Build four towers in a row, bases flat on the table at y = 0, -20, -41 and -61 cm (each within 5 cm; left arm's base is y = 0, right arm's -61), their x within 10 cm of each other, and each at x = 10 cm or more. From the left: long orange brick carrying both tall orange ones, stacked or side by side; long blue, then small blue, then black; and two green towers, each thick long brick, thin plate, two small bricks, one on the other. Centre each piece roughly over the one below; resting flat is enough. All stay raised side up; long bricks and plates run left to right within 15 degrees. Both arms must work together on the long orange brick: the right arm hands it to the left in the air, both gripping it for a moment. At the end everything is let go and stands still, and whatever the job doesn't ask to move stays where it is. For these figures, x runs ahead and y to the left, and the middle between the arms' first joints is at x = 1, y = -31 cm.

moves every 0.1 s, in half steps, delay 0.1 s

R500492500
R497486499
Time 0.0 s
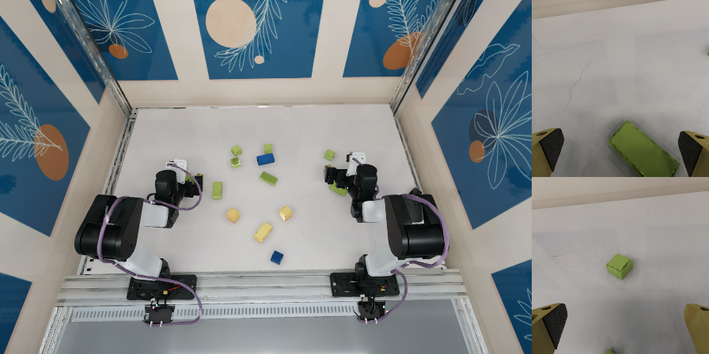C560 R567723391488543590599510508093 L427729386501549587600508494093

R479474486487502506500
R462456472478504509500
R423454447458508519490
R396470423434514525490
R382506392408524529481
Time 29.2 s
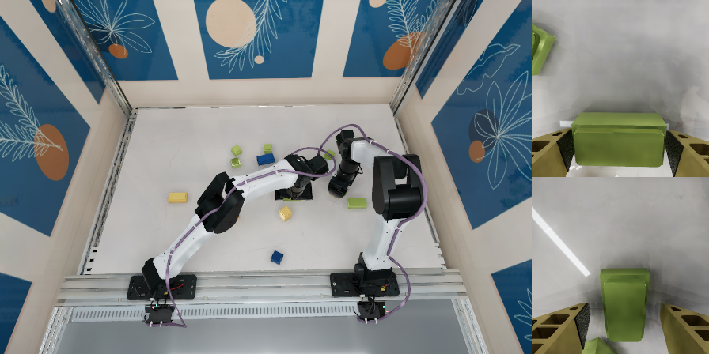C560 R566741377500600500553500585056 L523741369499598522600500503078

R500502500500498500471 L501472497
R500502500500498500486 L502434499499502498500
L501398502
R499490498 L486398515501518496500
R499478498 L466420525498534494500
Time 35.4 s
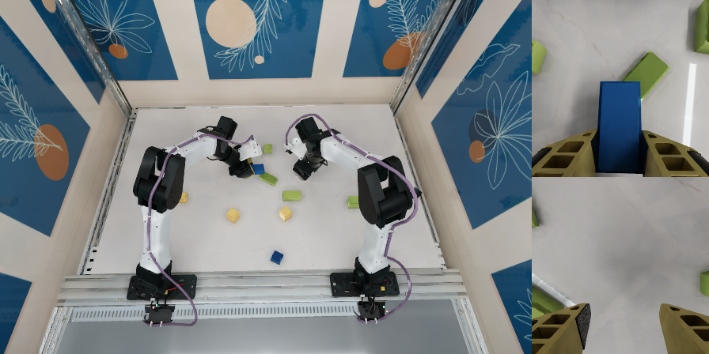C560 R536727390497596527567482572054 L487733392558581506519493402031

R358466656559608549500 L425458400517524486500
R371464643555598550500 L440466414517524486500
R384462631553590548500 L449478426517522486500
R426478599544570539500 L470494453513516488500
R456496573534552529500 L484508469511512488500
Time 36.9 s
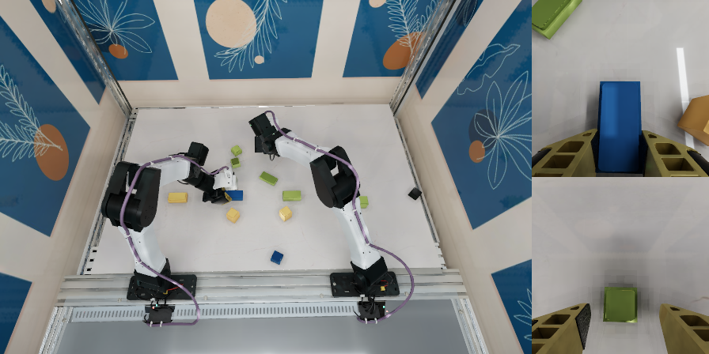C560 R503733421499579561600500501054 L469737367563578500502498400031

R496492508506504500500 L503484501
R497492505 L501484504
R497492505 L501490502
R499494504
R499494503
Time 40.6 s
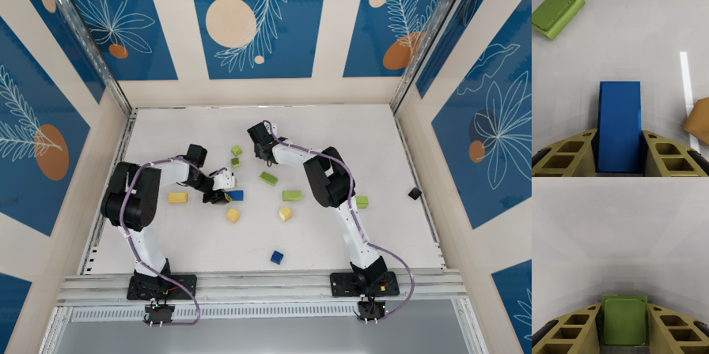C560 R502741422501576565600501498031 L469739368565576502502501400031

R501424497497498499506 L500504500500500500523
R501384497 L503502501500500500523
R512370492501502502500 L502488499500500500514
R521364487504506505500 L501474497
R562390457502516506500 L501434497
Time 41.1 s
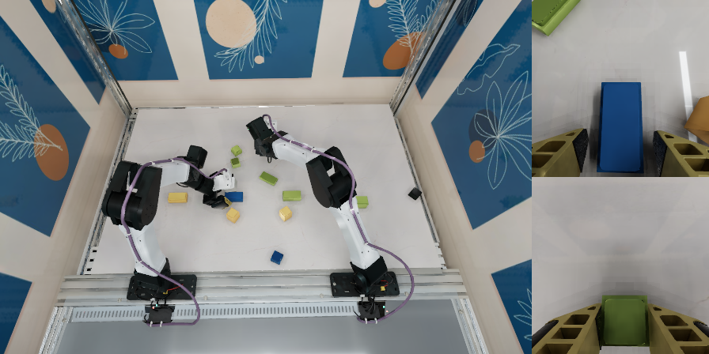C560 R503734421503578562600498498031 L469740368565576502502500400053

R598422432499526504500 L502394499
R640452404494538502500 L516364499499496504500
R658458402496546501500 L529352493497492509500
R670454407503552501500 L563400468484480528500
R672450406506554500500 L593450443473470546500
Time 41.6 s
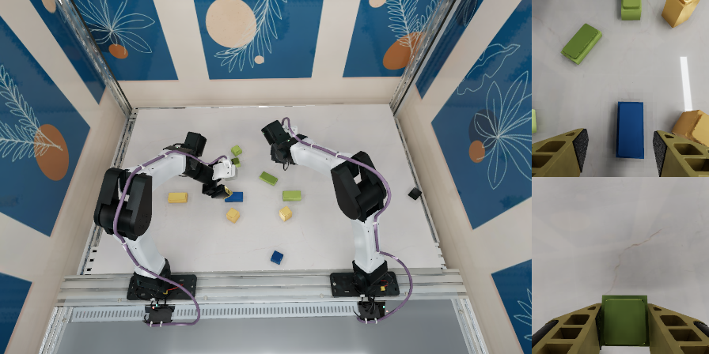C560 R518726405509582557599499486031 L471725370565576504504501400053

R669450403508554500500 L616494430467454563500
R666454402510552497500 L619508438468438573500
R669460399509552495500 L613522454476426579500
R673466396508552493500 L604530459481420581500
R668472395510552491500 L577528465490424576500
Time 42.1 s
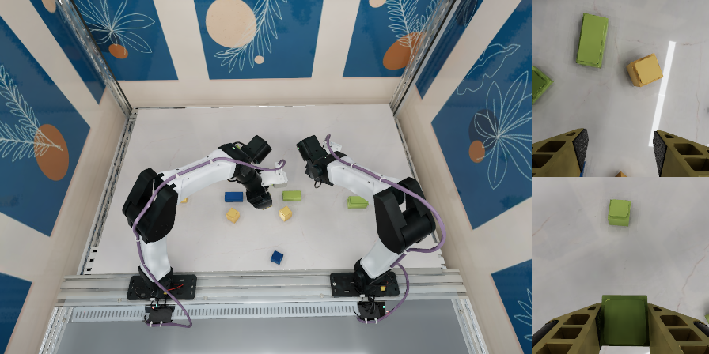C560 R549721384524582552590501457031 L501720357540592497519488403053

R662480395509550489500 L554518471496430568500
R632510413507540489500 L511514482500446554500
R606534431505532490500 L482512491504462541500
R566538463503520491500 L461508497506476532500
R535524491508512493500 L465502503507486523500
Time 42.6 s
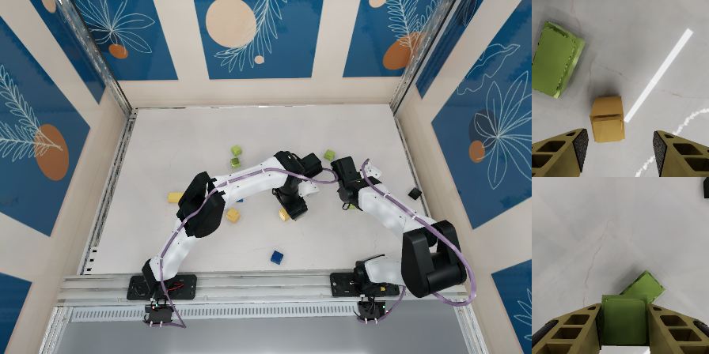C560 R578725362541580543574498433031 L519728349509600497554492416053

R517496514515506495500 L477498507507494517500
R516488516515506493500 L482496508508498512500
R516486512511506495500 L483496507508498512500
R518486509508506493500 L483494507508500512500
R516486505506506494500 L483494507508500512500
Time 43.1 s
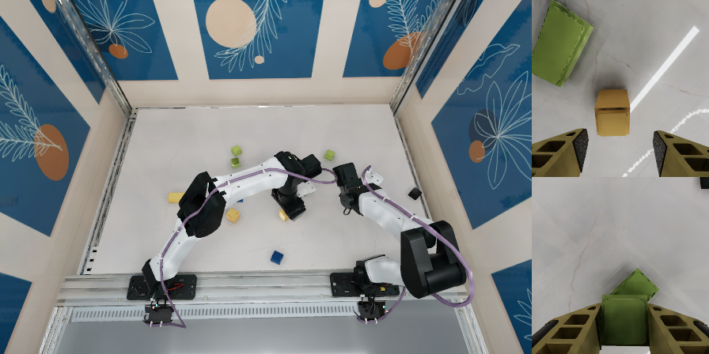C560 R579727361542579544573500432031 L517728349506600497557494418053

R516488505506506494500 L483494507508500512500
R516488503505504494500 L487494506507500508500
R511490503503502497500 L491496505504500507500
R507494502 L495498504
R501494502
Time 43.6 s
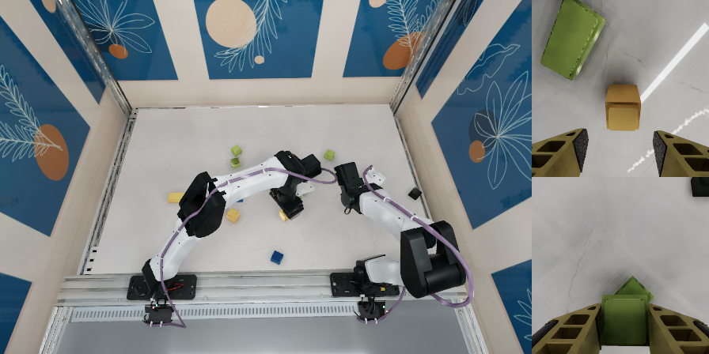C560 R581726362545578545571500430031 L515728351501600500558499419053

R498496501
hold
hold
hold
hold
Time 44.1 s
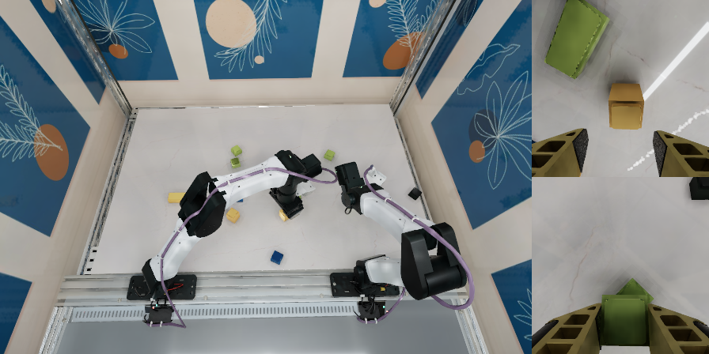C560 R581726362545577546571500430031 L515728351500600500558500419053

hold
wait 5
R503512501 L508510498
R507522502502500499500 L512520498
R506530505 L515538500
R506534505 L517550501501502496500
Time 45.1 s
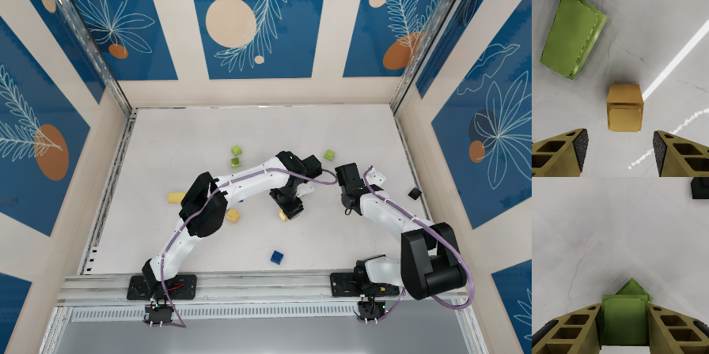C560 R582727362545577546572500430031 L515729350499600499558500418053

R503522510 L511552501503500495500
R503516510 L499552496
R502510508 L499538496
R501512504 L506520498502500493500
R501512502 L511502503504500492500
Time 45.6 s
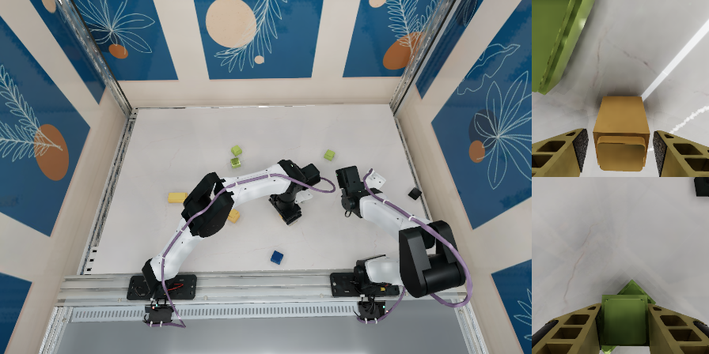C560 R582729362545576547572501430031 L514738349497600498557500418053

R501512502 L509500503502500493500
R502510499 L506500500
R500506500 L504500501
hold
hold
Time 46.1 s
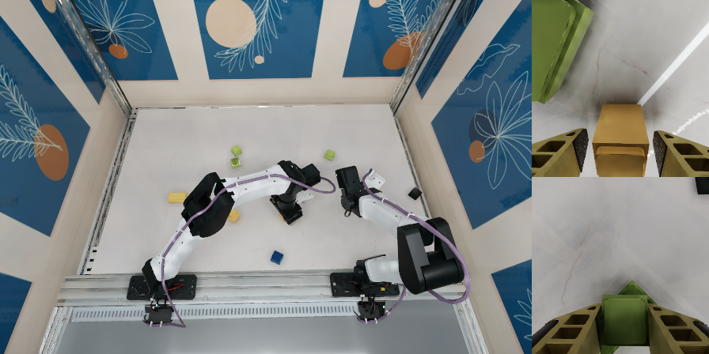C560 R582730363545576546571500430031 L515739350499600500557500418053

R500502500 L502494499501500497473
R500502500 L502492499501500497473
R500504500500500500524 L502492499501500497486
R499504498500500500524 L502492499501500497495
R499488498498500501514 L502478499501500497495
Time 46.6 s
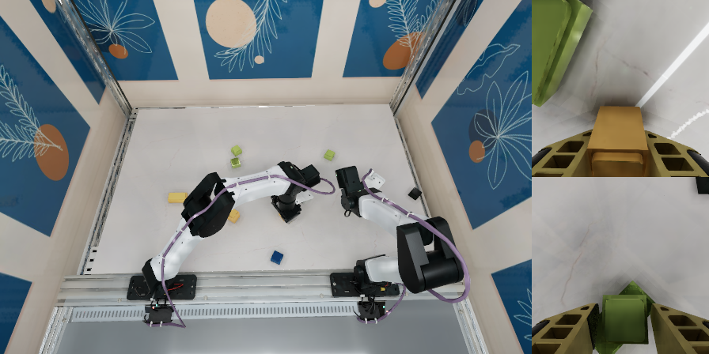C560 R582731363545576547571500430041 L515740350499600500557500418031

R498472501 L502466499
R498432501 L492428502501494497505
R497394503 L482392503501490497500
R478400509496490499500 L447368510501470497500
R462432506483480499500 L409364518499452498500
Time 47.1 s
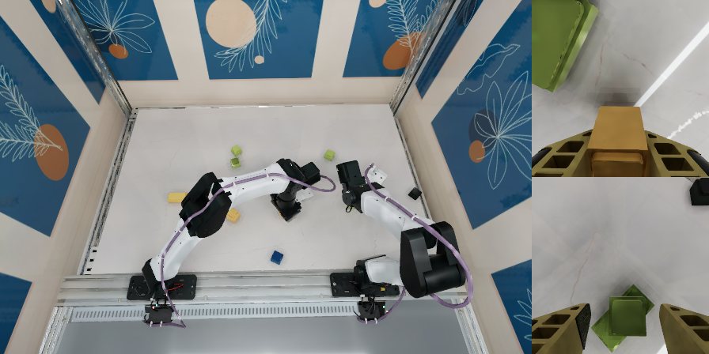C560 R582722365545576547571501430054 L515733350500600500559500419031

R421486504458454494500 L360404523496430501500
R382514512443434493500 L327454525494414506500
R350528524435412493500 L314496521488406508500
R339528529436402497500 L327510523491404505500
R335526529441394500500 L342508531498402501500
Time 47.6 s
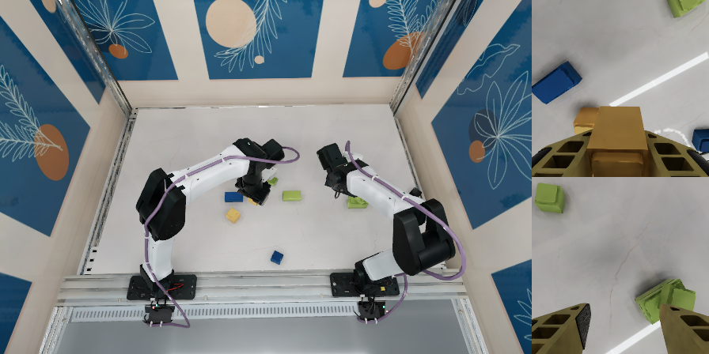C560 R567720370535583543587487453054 L490718354501600501586500448031

R333526527444390503500 L348502537503404497500
R329526524449384505500 L351500538505404496500
R327526523454380508500 L349500539505406496500
R326526521460378513500 L348504537504406499500
R326526519466376517500 L348504535502406499500
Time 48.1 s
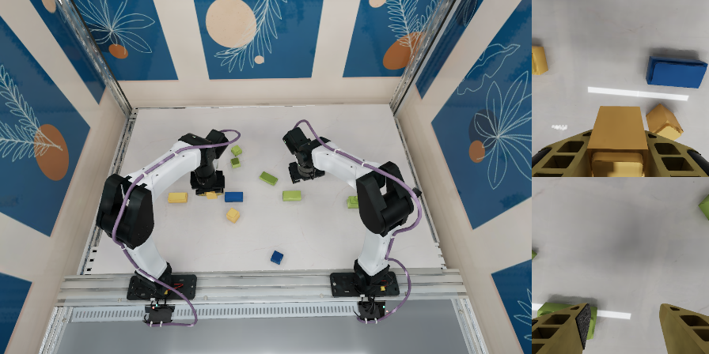C560 R531727383508595530594483529054 L452720360499600499599501517031

R342524512472384517500 L355508531502412499500
R359520504479394519500 L360512529502418499500
R400520489481422514500 L395522520502438499500
R433522481485446511500 L426532517502454499500
R463518474486468509500 L463534509499474498500
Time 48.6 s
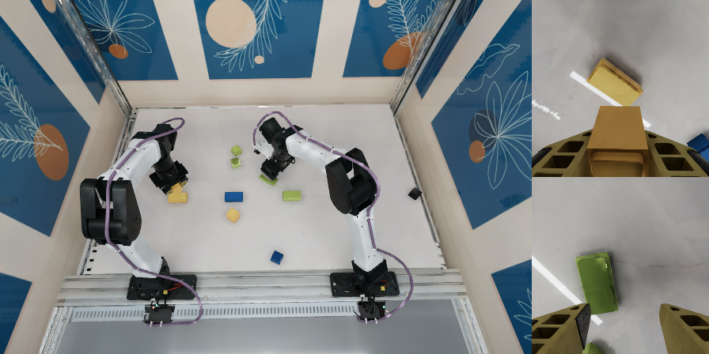C560 R507733391486597519562494579054 L424722366499600501575500566031

R475514474489480505500 L483532507497486499500
R478506477491488505500 L494524506497494499500
R481504479491492505500 L495522504496494499500
R481504479489492505500 L494520500494496500500
R480504477489494505500 L493518498494496500500
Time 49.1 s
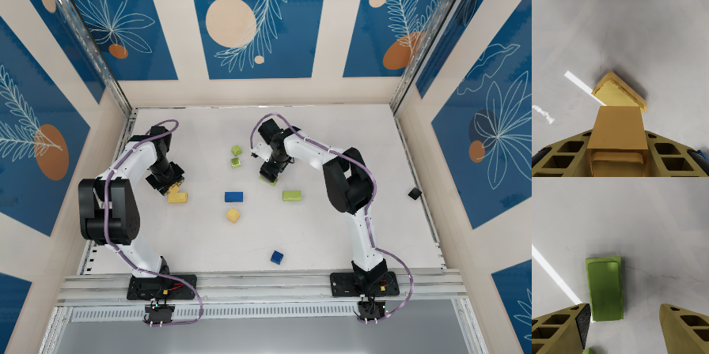C560 R505735390484597516555495584054 L421724367499600503571498571031

R483504478489494505500 L495518497493496498500
R483506478491494505500 L495518497493496498500
R484504482490494503500 L495516497494496500500
R488502487494496502500 L497510499
R493500492
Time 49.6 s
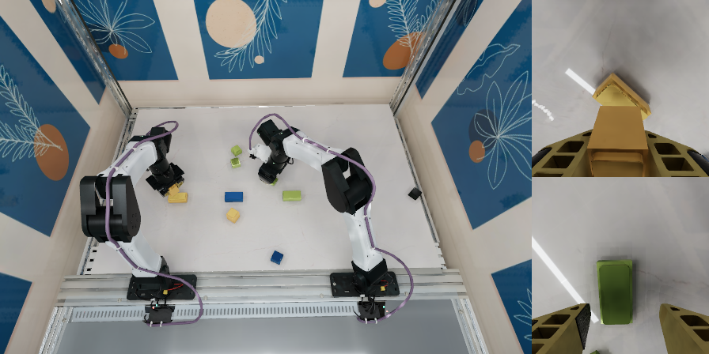C560 R503735388482598513553499585054 L421726367499600501570500572031

R499496498
R503494501
R503494501
R501494504
R501494504
